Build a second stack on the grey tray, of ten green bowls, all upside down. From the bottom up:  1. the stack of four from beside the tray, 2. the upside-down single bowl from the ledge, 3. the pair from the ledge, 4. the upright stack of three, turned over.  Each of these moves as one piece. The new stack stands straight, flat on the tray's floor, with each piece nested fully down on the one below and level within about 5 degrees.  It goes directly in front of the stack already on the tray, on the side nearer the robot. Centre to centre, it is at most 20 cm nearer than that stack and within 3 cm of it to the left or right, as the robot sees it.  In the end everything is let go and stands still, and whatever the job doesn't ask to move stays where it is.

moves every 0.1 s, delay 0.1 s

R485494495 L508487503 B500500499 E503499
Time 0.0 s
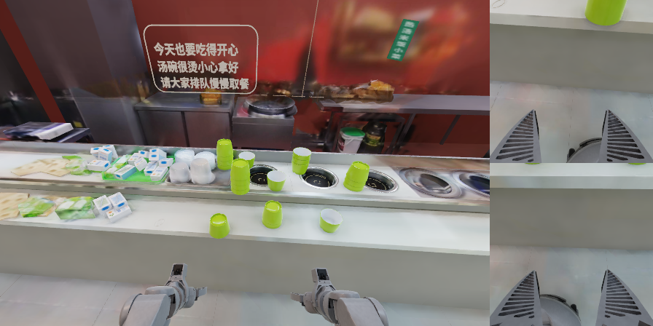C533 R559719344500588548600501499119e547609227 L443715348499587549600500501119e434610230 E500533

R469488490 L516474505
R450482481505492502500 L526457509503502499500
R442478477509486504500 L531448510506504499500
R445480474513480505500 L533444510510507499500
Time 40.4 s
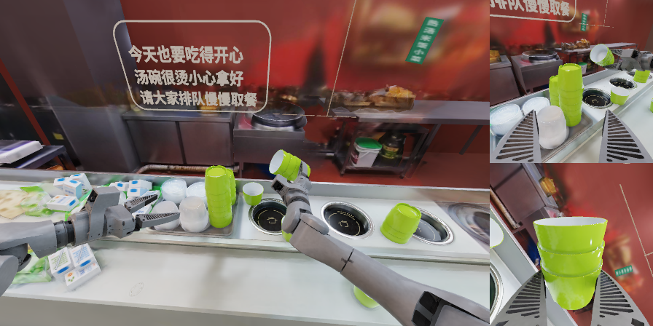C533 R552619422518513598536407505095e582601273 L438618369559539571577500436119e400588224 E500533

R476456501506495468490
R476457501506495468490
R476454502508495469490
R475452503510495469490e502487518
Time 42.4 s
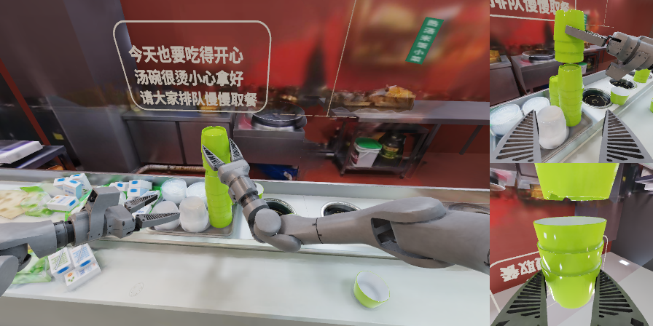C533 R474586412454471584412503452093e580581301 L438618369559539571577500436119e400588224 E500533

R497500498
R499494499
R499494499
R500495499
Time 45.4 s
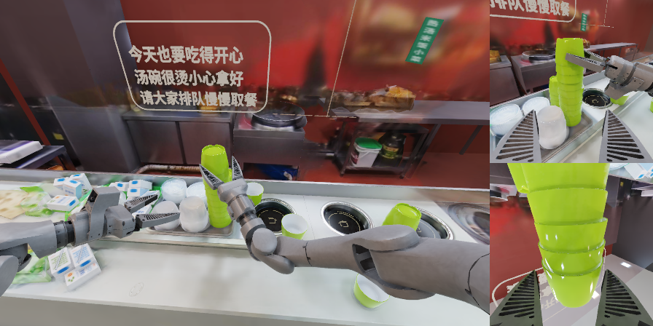C533 R474600410454472584412499452118e573590294 L438618369559539571577500436119e400588224 E500533

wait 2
R507500488
R513500476
R519500463
R524499456
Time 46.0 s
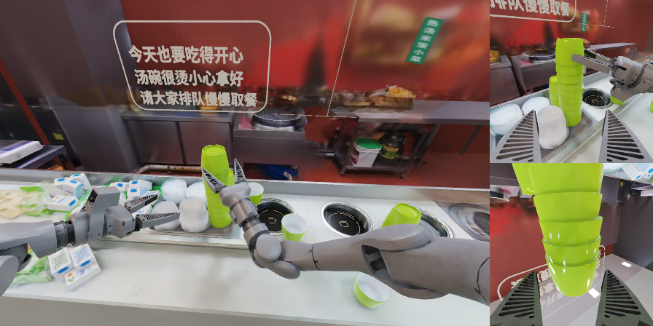C533 R479600401455472585412499452118e580588293 L438618369559539571577500436119e400588224 E500533

R525500456
R524500459
R519501467e528503477
R515503474e521507475
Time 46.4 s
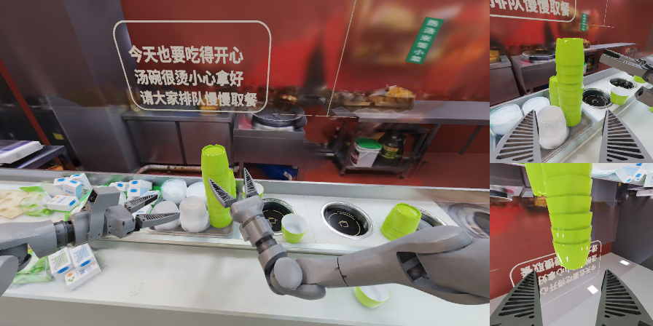C533 R488598385454471584412499452118e593587289 L438618369559539571577500436119e400588224 E500533

R509507484
R503504493
R500500498
R499499498
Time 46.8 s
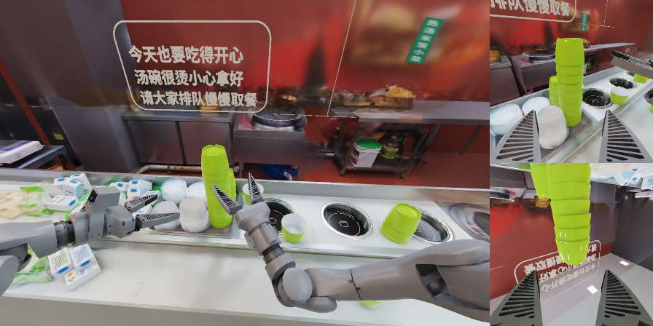C533 R490600382454473585412499452118e597588284 L438618369559539571577500436119e400588224 E500533

R499499498
R498499498
hold
hold
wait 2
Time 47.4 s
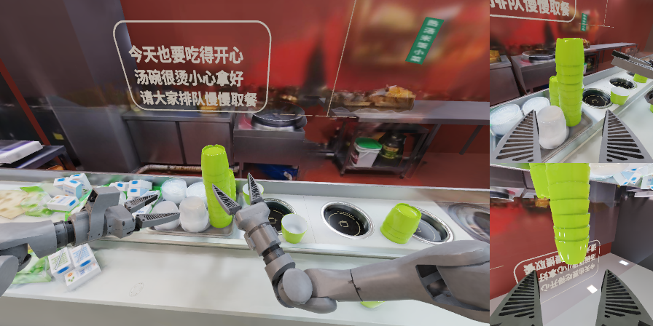C533 R490600381454472584412499452118e597588284 L438618369559539571577500436119e400588224 E500533

hold
hold
hold
hold
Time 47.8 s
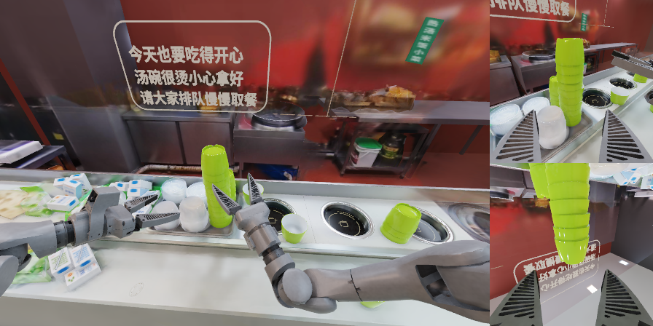C533 R490600381454472584412499452118e597588284 L438618369559539571577500436119e400588224 E500533

hold
hold
hold
hold
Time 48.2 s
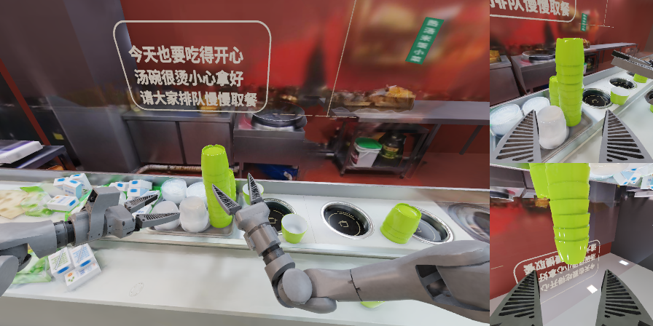C533 R490600381454472584412499452118e597588284 L438618369559539571577500436119e400588224 E500533

hold
hold
hold
hold
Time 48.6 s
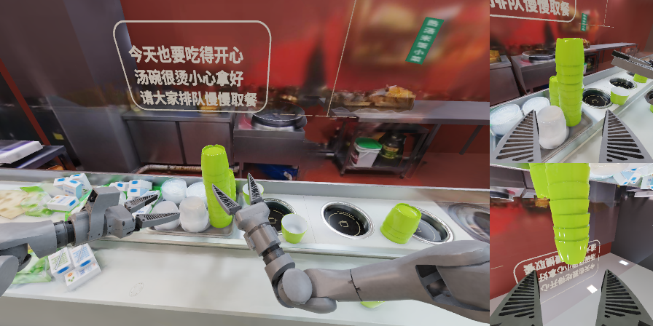C533 R490600381454472584412499452118e597588284 L438618369559539571577500436119e400588224 E500533

done
